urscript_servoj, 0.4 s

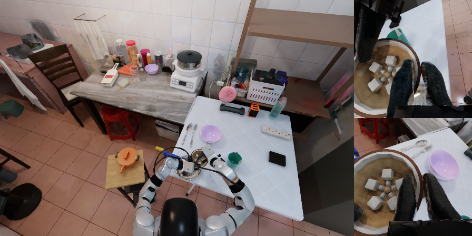R joints -52 -59 19 -15 66 66 -2, 379 -132 214, 77 34 -54, 53 -81 25, 12. L joints -50 17 -28 5 -1 16 -63, 304 -97 185, 7 -91 -40, -87 14 -46, 9. Camera -66 -7 1034, 65 4 -76, 4 -100 -2
servoj([-0.8999, -1.0252, 0.3392, -0.2595, 1.1479, 1.1452, -0.0390]) # right
rq_move(214) # right
servoj([-0.8766, 0.3017, -0.4851, 0.0950, -0.0191, 0.2721, -1.1018]) # left
rq_move(221) # left

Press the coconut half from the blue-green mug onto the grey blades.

servoj([-0.9044, -1.0279, 0.3217, -0.2505, 1.1459, 1.1374, -0.0527]) # right
rq_move(156) # right
servoj([-0.8769, 0.3020, -0.4861, 0.0956, -0.0197, 0.2707, -1.1030]) # left
rq_move(255) # left
